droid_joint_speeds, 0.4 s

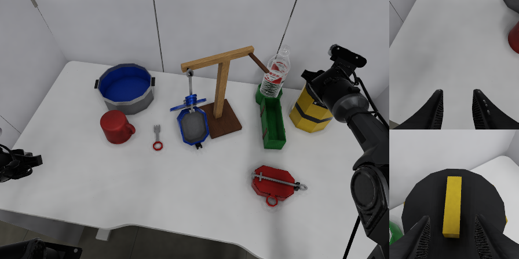R joints 3 118 -93 -46 37 66, 551 -334 191, 66 -35 -66, -49 -87 -3, 39. L joints 21 42 -28 0 42 1, 191 386 201, 56 23 -80, 36 -93 -1, 26. Camera 20 -46 716, 52 9 -85, 17 -98 0

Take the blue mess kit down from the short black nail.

[0.07, -0.49, 0.75, 0.66, -0.85, -0.89, 0.60, -0.03, 0.00, 0.00, 0.04, 0.00, -0.03, 0.74]
